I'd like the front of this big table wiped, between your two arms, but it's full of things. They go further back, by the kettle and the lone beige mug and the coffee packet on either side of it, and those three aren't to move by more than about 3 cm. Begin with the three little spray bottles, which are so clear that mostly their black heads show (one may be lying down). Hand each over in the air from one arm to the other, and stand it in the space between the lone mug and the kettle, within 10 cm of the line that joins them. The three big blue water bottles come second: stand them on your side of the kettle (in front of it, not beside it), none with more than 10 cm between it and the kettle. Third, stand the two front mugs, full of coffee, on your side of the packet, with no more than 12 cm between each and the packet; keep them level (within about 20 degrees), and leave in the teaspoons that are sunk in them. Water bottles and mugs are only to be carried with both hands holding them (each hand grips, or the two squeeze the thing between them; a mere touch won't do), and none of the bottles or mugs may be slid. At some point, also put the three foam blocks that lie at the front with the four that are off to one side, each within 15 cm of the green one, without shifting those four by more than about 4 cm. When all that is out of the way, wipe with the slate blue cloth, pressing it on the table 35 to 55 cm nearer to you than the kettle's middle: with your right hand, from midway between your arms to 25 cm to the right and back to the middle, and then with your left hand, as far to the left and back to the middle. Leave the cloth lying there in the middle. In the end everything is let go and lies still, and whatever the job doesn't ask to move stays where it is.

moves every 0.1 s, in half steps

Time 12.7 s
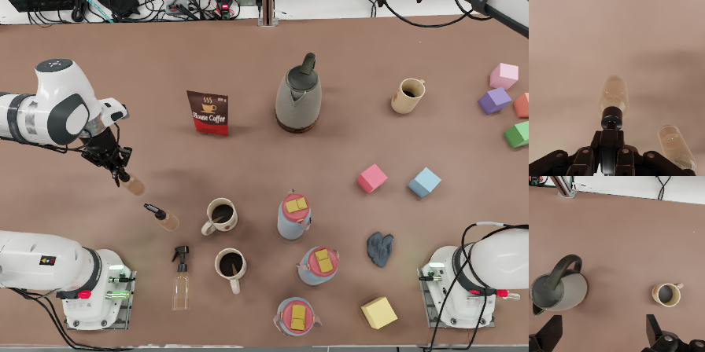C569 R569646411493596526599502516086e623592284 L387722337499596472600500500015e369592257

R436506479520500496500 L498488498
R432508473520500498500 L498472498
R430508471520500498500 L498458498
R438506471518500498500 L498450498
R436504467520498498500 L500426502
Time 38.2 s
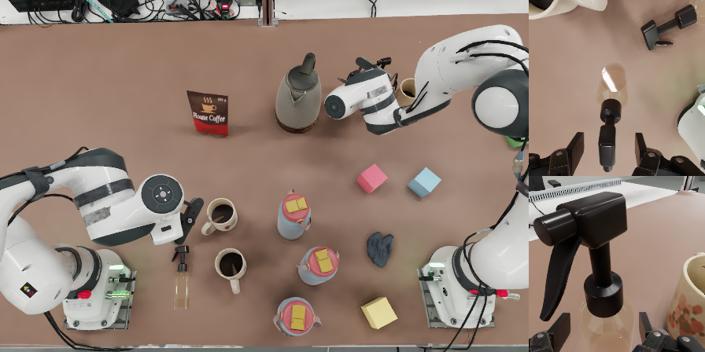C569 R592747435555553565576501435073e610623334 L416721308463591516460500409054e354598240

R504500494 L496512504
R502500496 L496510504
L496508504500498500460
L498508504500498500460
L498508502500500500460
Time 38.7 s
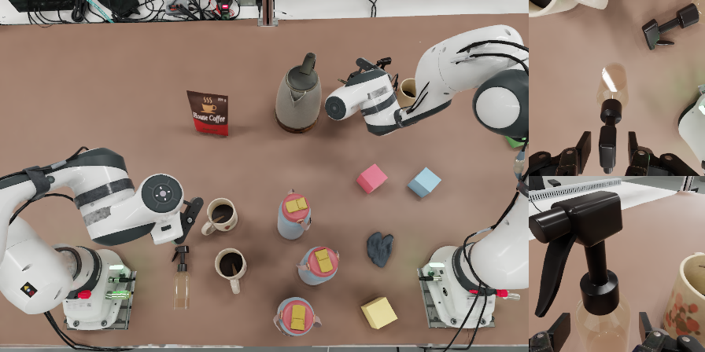C569 R592747434555553565576500435073e610622334 L416721309463591516460500408033e355598240

L498506500500500502460
L500504500500500502475
L500502498500500500484
L500502498500500500484
L500502498500500500484
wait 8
R496496496 L500494498
R492492492 L500488498
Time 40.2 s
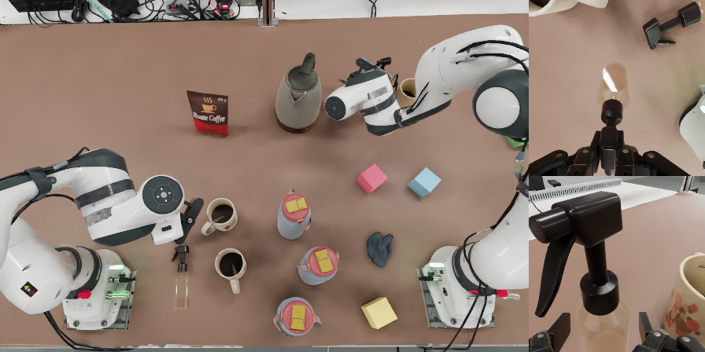C569 R592747434555553565576500435073e610622333 L416722309463591517460500409015e355598240

R482482478 L500468498
R472472466 L500448500
R461458444 L502414502500498500490
R451446425 L506384504
R451444411496498502514 L524382520502490498490
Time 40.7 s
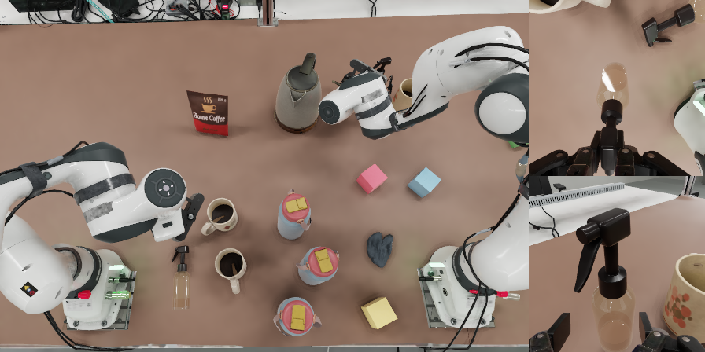C569 R585742429554552567578501437073e608619330 L417715309461591515463499407015e355598240

R457446404496494502514 L538390532502484496490
R469454408496494500513 L542410536500482496490
R477458408496492500500 L548426545498472498490
R477460408496490502500 L555442549496466500490
R477464412496490502500 L559452547496466502490
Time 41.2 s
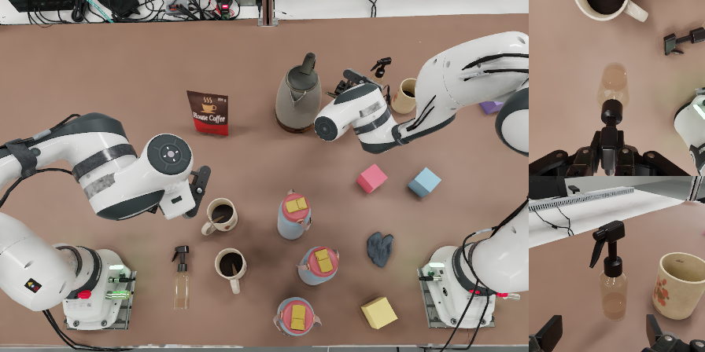C569 R577733414549551571582500443086e608610319 L424702317462592512477503403015e359597242

R471462410496488502500 L566458545494464504490
R465460410496488504500 L568458543494464504490
R465462414496488504500 L564456539494466504490
R461460414496486504500 L562452539494466504490
R459460414494486504500 L558448537494464504490
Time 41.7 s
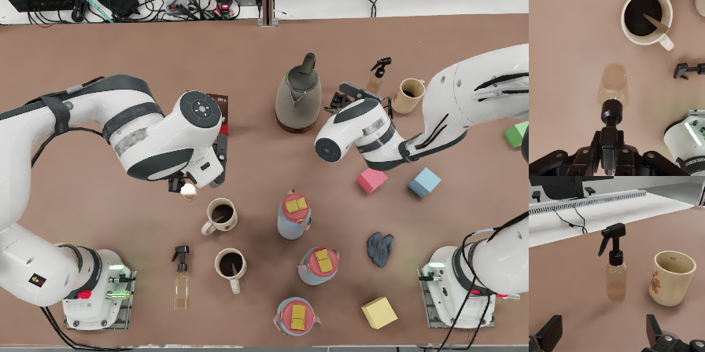C569 R569727401542551575588500452086e608603308 L435697325461592502500502400015e371592257

R461462420494486504500 L552448533496466504490
R457458420494486502500 L550448531496466502490
R455456420494484502500 L548446531496464502490
R455458426494484500500 L542448526496466502490
R451456425494482500500 L540446524496466502490
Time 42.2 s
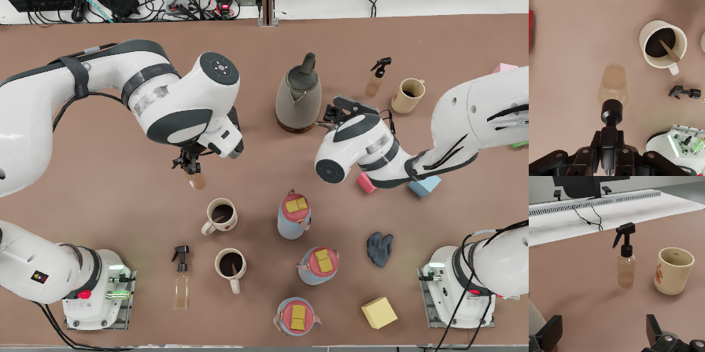C569 R561720387533552579592501461086e609598297 L443692332461592492523501403015e378592269

R449454425494482500500 L540446522496466502490
R451456429494482500500 L536446516496468502490
R447454429496482500500 L536446516496466502490
R443454429496482500500 L538444514494464500490
R445456433494482498500 L536446512494466500490
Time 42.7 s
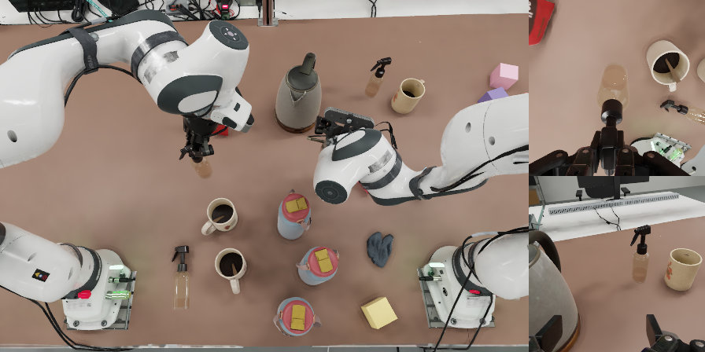C569 R551714376524552582596501471086e611594286 L448686338463592485544503410015e381593278

R441456433494482498500 L540444512494466498490
R437454435494482498500 L542444510492464498490
R439456439494482500500 L542444506492464498490
R435456439494482500500 L544442508490464498490
R433454439494480500500 L546442510490464496490
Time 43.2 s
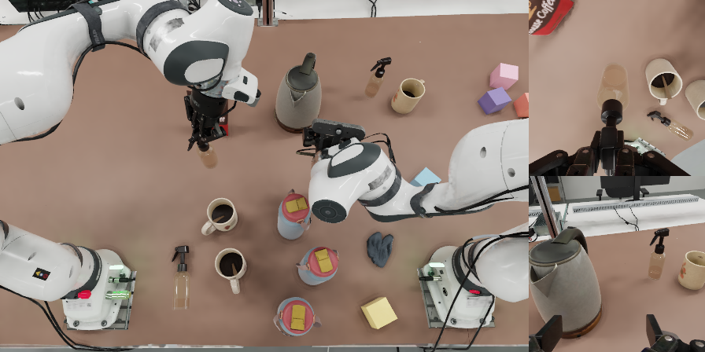C569 R539707365515552584598501482086e613593278 L453681343467592478563504423015e384595286

R435456443496482500500 L546444510490466496490
R429454443496482500500 L548442513492464496490
R423452445494482498500 L548440515492464496490
R423454449494482498500 L546440512492466496490
R415452451494480500500 L546440510492468496490
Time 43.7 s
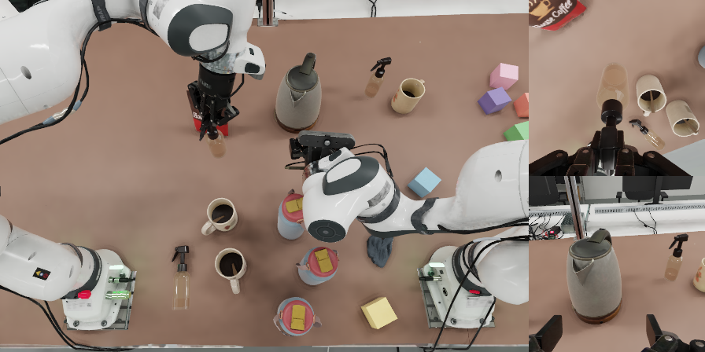C569 R528700356506551586600500493086e615592272 L460676349474592471580504440015e387598295

R411452451494480500500 L546442510490468496490
R414456455494482500500 L544444506490472496490
R412454455492482500500 L538448504492478496490
R408454455492482500500 L534452500492482496490
R412458457492482500500 L530454494492486496490
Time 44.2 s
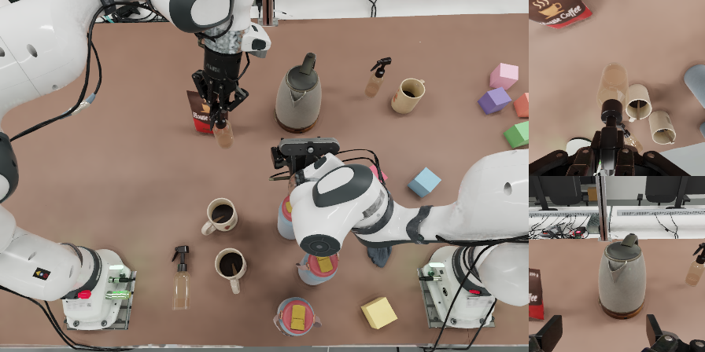C569 R515692349496551586600500505086e615592270 L465672354480592467589503454015e389601301

R406458459492482500500 L528456490492488496490
R404460459492482498500 L526456488492490496490
R406466461490482498500 L524458486492492496490
R400470463490482498500 L520460482494496496490
R394474463488482498500 L516464480494498498490
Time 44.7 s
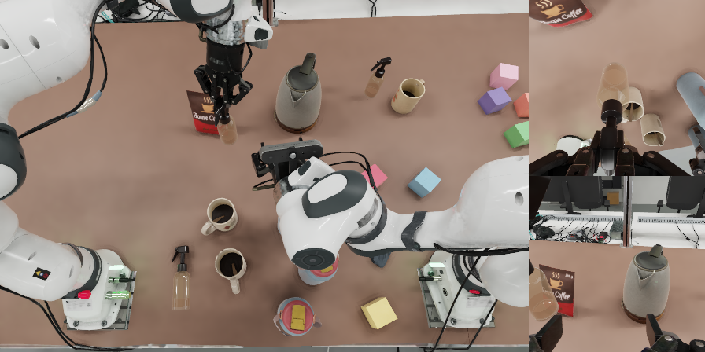C569 R502683342486550586599500516086e614592270 L468670356483592465592502461015e390602304

R396482467488482498500 L512466478494500498490
R396484473488484496500 L512466476494502498490
R400486477488484496500 L510466476494502498490
R408488483490486496500 L510466476494502498490
R422490487492490498500 L510472480494502498490
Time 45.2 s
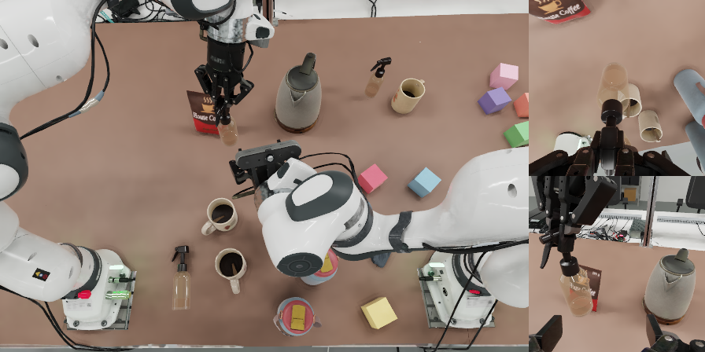C569 R489678337479552583597500525086e611593274 L469668354483592463592501461015e391602304

R430492491492490498500 L506480488
R438492493494492498500 L502492494
R442492495496492498500
R450494497496494498500
R452496497496494498500 L500504502
